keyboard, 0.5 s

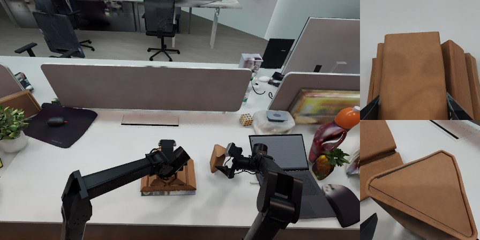R 228 776 475, -75 50 43, 51 1 86, 87. L -38 729 435, -6 77 64, 100 4 4, 68. Camera 878, 2 72 69, 100 -3 0

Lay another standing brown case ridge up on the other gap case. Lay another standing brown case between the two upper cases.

R> a7 f5 w4 x18 L> f1 z11
